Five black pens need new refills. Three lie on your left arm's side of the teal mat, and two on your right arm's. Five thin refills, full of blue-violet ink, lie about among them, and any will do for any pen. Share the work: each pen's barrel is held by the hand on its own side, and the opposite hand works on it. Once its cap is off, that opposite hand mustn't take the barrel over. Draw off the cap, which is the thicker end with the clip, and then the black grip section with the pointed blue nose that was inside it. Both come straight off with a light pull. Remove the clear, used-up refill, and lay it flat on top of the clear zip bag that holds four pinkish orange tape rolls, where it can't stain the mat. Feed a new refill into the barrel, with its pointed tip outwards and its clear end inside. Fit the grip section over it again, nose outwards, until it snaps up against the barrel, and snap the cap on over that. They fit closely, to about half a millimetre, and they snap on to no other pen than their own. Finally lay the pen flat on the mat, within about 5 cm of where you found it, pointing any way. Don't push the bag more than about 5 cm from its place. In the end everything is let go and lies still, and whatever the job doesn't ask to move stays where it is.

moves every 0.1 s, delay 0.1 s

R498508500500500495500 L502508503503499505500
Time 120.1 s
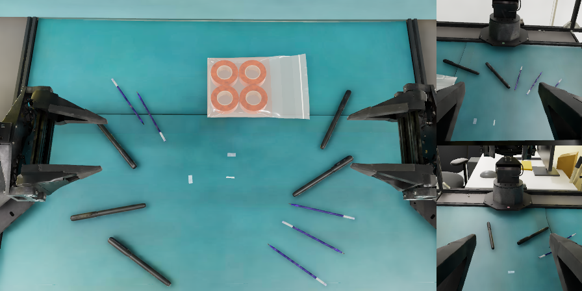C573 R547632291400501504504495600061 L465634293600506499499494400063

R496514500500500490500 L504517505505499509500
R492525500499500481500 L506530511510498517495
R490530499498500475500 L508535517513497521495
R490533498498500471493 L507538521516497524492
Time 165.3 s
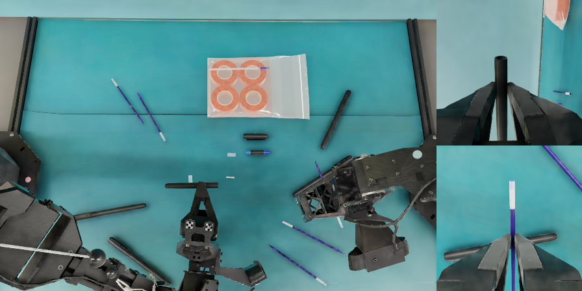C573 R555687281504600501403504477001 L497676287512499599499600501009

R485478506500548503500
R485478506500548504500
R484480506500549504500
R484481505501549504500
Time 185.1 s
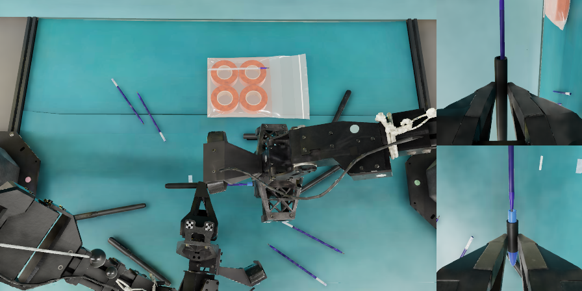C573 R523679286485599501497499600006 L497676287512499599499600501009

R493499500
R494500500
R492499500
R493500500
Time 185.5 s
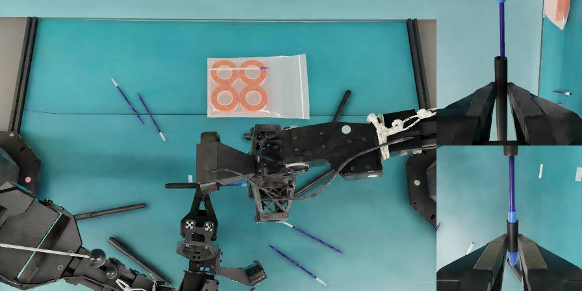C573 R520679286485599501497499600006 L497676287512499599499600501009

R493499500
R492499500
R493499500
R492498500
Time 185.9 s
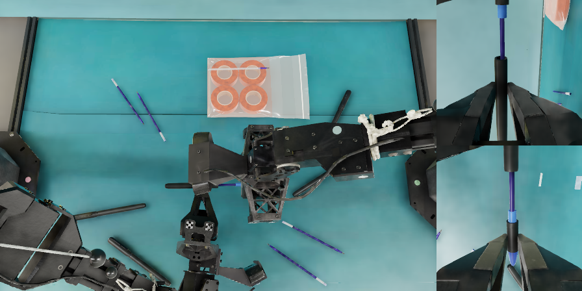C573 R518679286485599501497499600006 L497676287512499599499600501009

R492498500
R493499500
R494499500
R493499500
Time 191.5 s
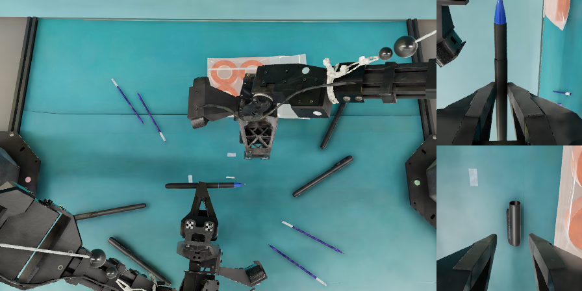C573 R522694315498600502502499600026 L497676287512500599499600501009

R508515500
R509509501
R508505501
R509505501499500497500
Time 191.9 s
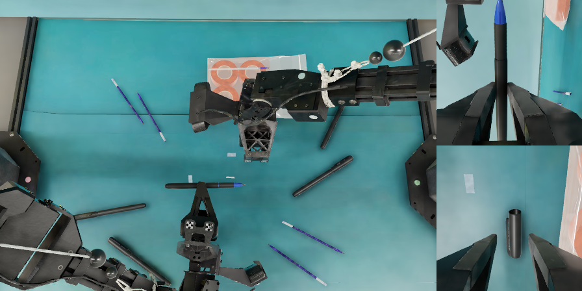C573 R522698316498600502501498600026 L497676287512499599499600501009

R509505500
R509505500
R507504501
R504502501
R503501501
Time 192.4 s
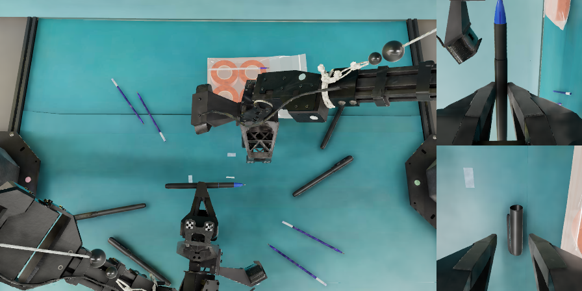C573 R523699315500600501501499600026 L497676287512499599499600501009

hold
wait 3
R499503501
R499506501
R498508502
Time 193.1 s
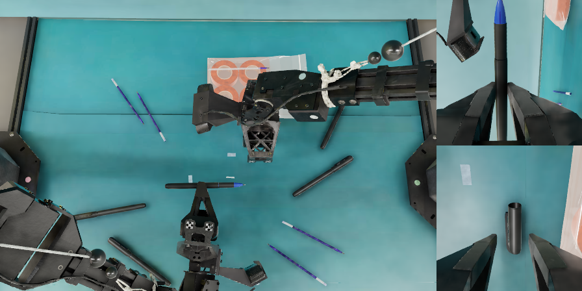C573 R524700316501600501501499600026 L497676287512499599499600501009

R499508501
R499509501
R499508500
R499504500
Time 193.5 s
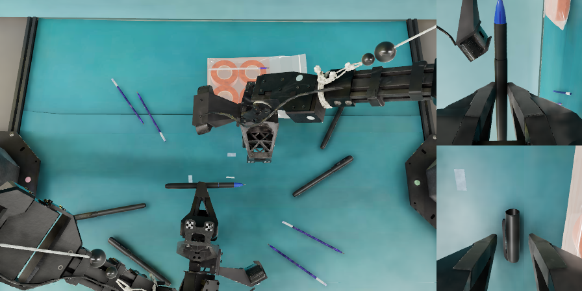C573 R524703316501600501501499600026 L497676287512499599499600501009

R499502500
hold
hold
R499500500500501501474
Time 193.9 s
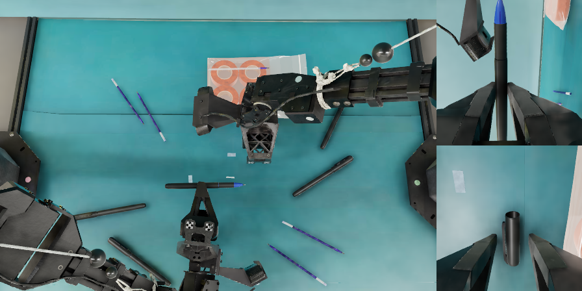C573 R524703316501600501501499600026 L497676287512499599499600501009

R499500500500501501474
R500500500500500500486
R500500501500500500489
R500500501500500500489
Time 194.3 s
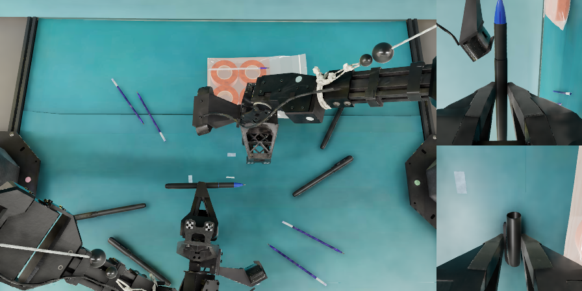C573 R524703316500600500502500600012 L497676287512499599499600501009

R500500501500500500489
R500487500
R500474500
R503457481501499501490
R504445463501498504490
R507445442501495505490
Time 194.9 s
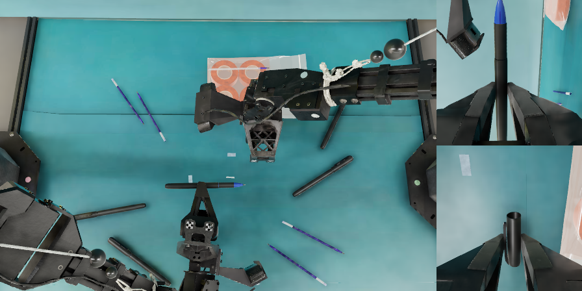C573 R526696314502600500503500600012 L497676287512500599499600501009

R510453430500493503490
R505464436500495502490
R499473447500497502490
R492482465
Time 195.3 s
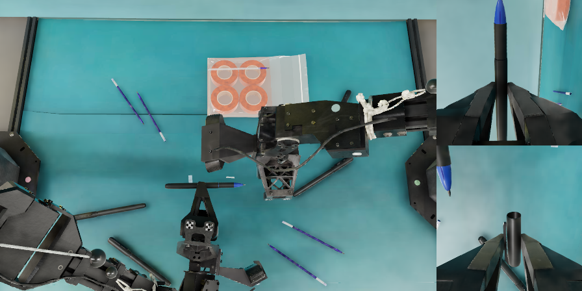C573 R528683294501600501498499600012 L497676287512500599499600501009

R487486479
R488488490
R492492494
R495496495
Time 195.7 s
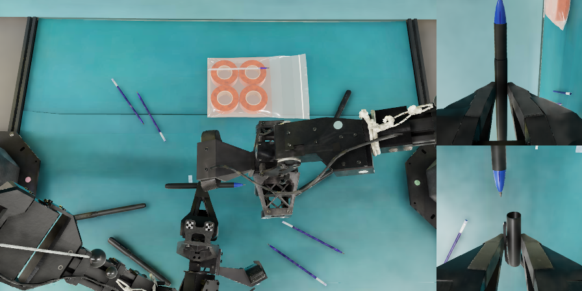C573 R526680288499600501498499600012 L497676287512500599499600501009

R496497495
R496497495
R496497495
R497497495
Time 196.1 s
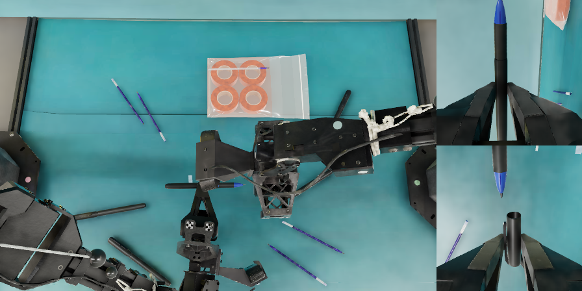C573 R526679288499600501498499600012 L497676287512500599499600501009

R498499497
hold
hold
hold
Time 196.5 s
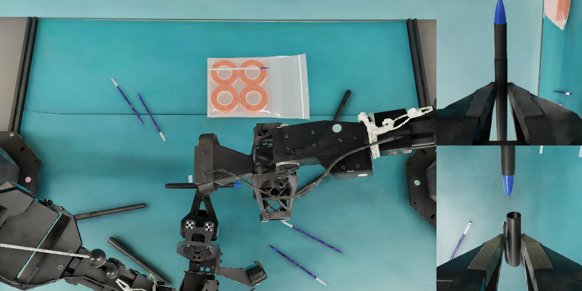C573 R525679287498600501497499600012 L497676287512500599499600501009

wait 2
R498500499
R498501499
R497499498
R497499498
R496499498
R497500498
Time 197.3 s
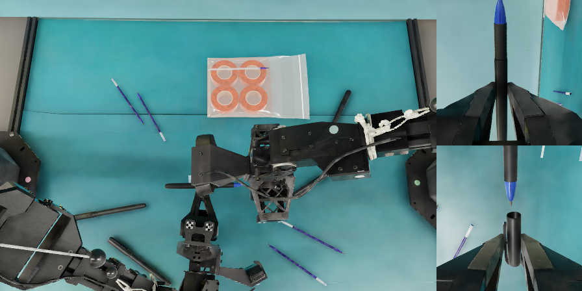C573 R524679286498600501497499600012 L497676287512500599499600501009

R496500499
R494499499
R493499499
R492500500
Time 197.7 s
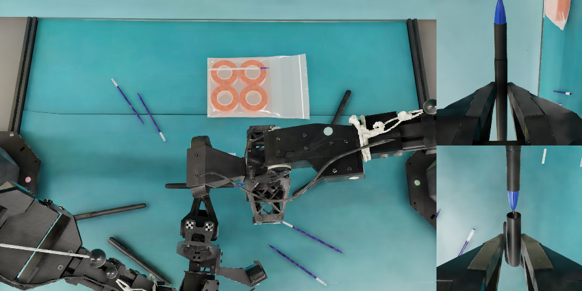C573 R522679286498600501497499600012 L497676287512500599499600501009

R494500500
R494499500
R493499500
R495500500
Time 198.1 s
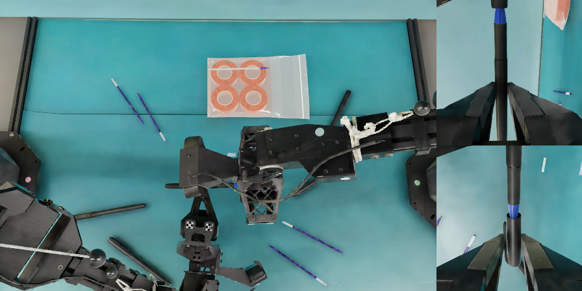C573 R520679286498600501497499600012 L497676287512500599499600501009

R497499500
hold
hold
hold
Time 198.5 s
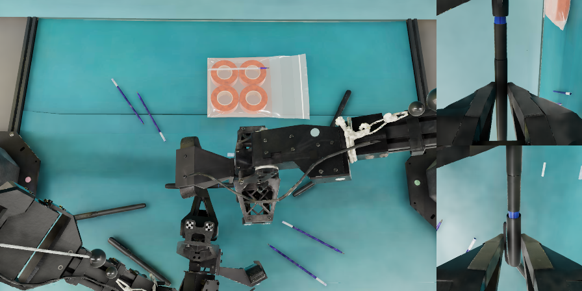C573 R519679285498600501497499600012 L497676287512500599499600501009

hold
R498499500
R496500500
R494500500
R492501500
R493501500
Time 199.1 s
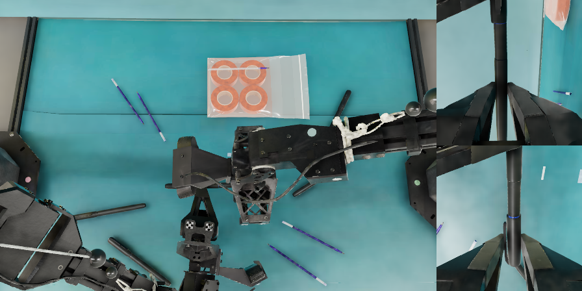C573 R517679285498600501497499600012 L497676287512500599499600501009

R493500500
R493501500
R493500500
R493501500
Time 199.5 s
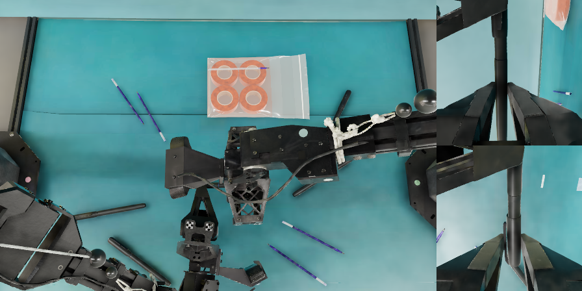C573 R515679285498600501497499600012 L497676287512499599499600501009

R493501500
R493500500
R493500500
R492501500
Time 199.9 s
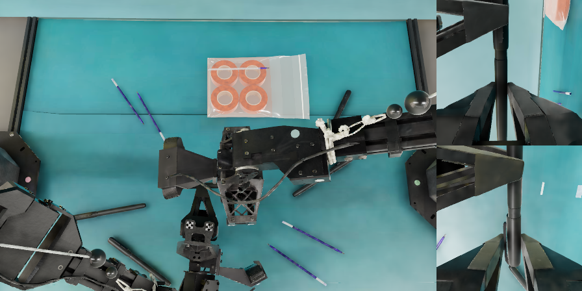C573 R512679285499600501497499600012 L497676287512500599499600500009

R493500500
R496500500
R496500499
R496499500
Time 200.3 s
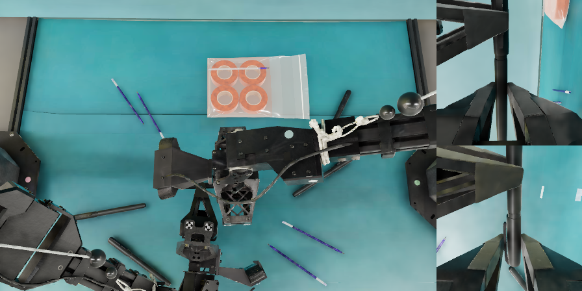C573 R511679285499600501497499600012 L497676287511500599499600500009

R497499500
R497499500
R497499500
R497499500
R497500500
R499500500500500501515
R500499500500500501515
R507494500500500501512
R517489501
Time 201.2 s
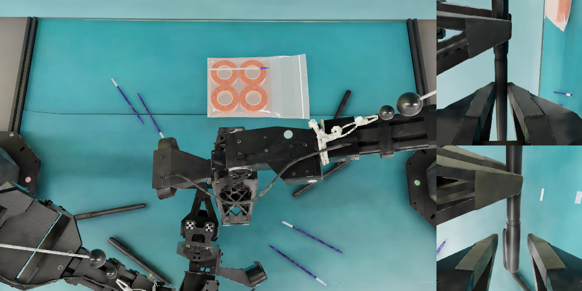C573 R511680285499600501497499600025 L498676287512499599500600501009

R533486501 L488503507494501502492
R545484502 L478506514490503505492
R558485502500501497500 L464506523482507507492
R566486502500501493500 L454505528478509508492
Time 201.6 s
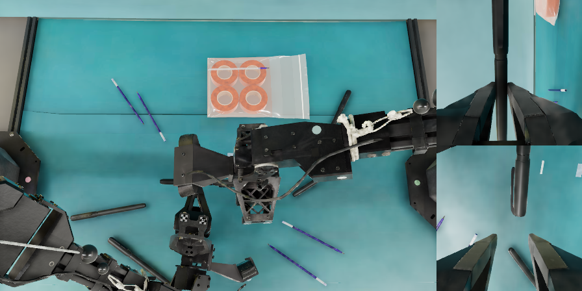C573 R521676286499600501497499600025 L493679290515507599494600494009

R569487502500502489500 L448508532474510509492
R569488502500502486500 L445511534474510510492
R557491502500502488500 L452513531474510511492
R546493501500502489500 L459513526474510511492
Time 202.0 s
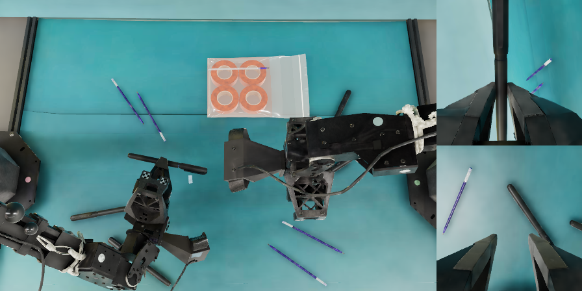C573 R541671286510600501499499600025 L478681300526537589480592467009

R533496501500501492500 L467513520474510512492
R525498501500501494500 L472512516475510512492
R517501501500501496500 L474513514474510511492
R512502501500500497500 L474514513474509511492
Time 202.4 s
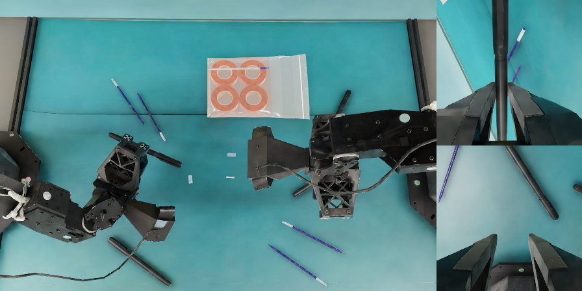C573 R551668286517599501501499600025 L468685307529566569461574446009

R509503501 L476513512474509511492
R508502501 L476514511474509511492
R507502501 L477514510473508510492
R507501501 L477514509473507510492
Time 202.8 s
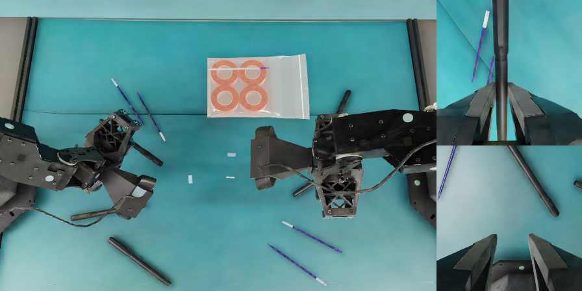C573 R552668286517599501501499600025 L460688312525587542442548435009

R506502501 L478514508472507510492
R503502501 L478514507472506510492
L483513505473504509492
L489513503476503508492
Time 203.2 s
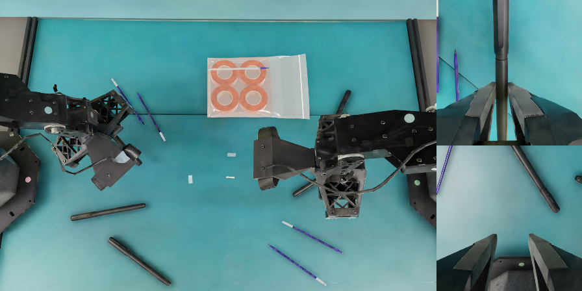C573 R553669286519598501501499600025 L452692315514598512427518434009

L495520501482502505492
L497526500488500503492
L500525499493500502492
L500522498495499502492
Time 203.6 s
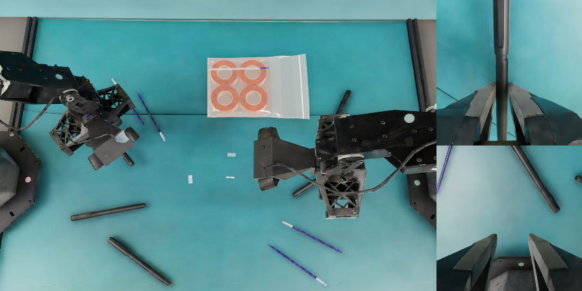C573 R553669286519598501500499600025 L449698316507600493424501435009

L500516498496499501492
L499510498497499501492
L498506498498498501492
L498506498
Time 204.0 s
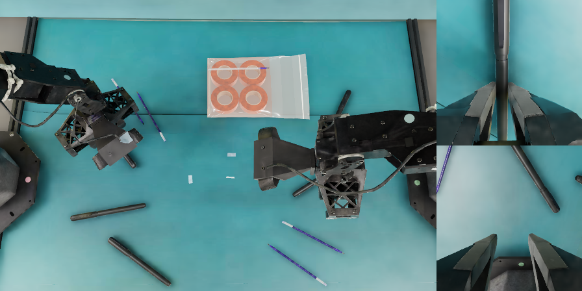C573 R553669286519598501500499600025 L450701316506599491423499436009

L498506498498498501519
L498505498498499501519
L498504498498499501515
L498503498
